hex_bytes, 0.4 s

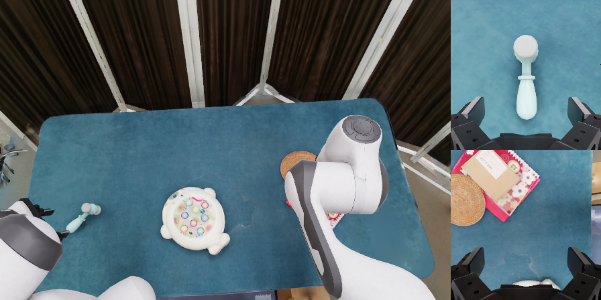R 246 878 316, 0 100 0, -3 0 -100, 85. L -526 1093 286, 36 86 36, 67 3 -74, 85. Camera 1199, 0 90 44, 100 0 0

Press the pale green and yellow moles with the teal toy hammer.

done
